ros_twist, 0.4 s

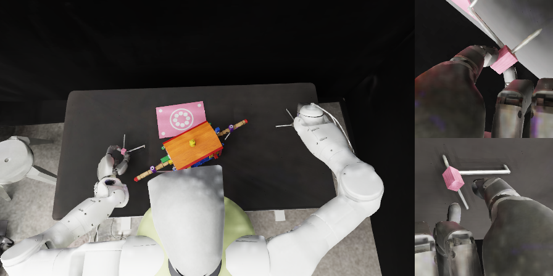R 527 -439 89, -5 -4 -100, -83 56 2, 28, tips -41 -74 200, -38 -108 198, -20 -74 103, 1 -77 96, 20 -84 87. L 414 307 67, 68 -41 -61, 49 87 -3, 14, tips -41 82 195, -41 105 196, -20 74 102, 0 76 96, 18 82 86. Camera 58 -20 1217, 33 -2 -94, -3 -100 1

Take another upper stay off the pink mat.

right_twist: {linear: {x: 0.003, y: -0.014, z: -0.004}, angular: {x: -0.03, y: 0.00, z: -0.03}}
right_gripper: {position: 0.030}
right_thumb: {thumb_x: 0.000, thumb_y: 0.000, thumb_z: 0.000}
right_index: {index_x: 0.000, index_y: 0.000, index_z: 0.000}
right_middle: {middle_x: 0.000, middle_y: 0.000, middle_z: 0.000}
right_ring: {ring_x: 0.000, ring_y: 0.000, ring_z: 0.000}
right_little: {little_x: 0.000, little_y: 0.000, little_z: 0.000}
left_twist: {linear: {x: -0.003, y: -0.001, z: 0.000}, angular: {x: 0.00, y: 0.01, z: 0.00}}
left_gripper: {position: 0.000}
left_thumb: {thumb_x: 0.000, thumb_y: 0.000, thumb_z: 0.000}
left_index: {index_x: 0.000, index_y: 0.000, index_z: 0.000}
left_middle: {middle_x: 0.000, middle_y: 0.000, middle_z: 0.000}
left_ring: {ring_x: 0.000, ring_y: 0.000, ring_z: 0.000}
left_little: {little_x: 0.000, little_y: 0.000, little_z: 0.000}
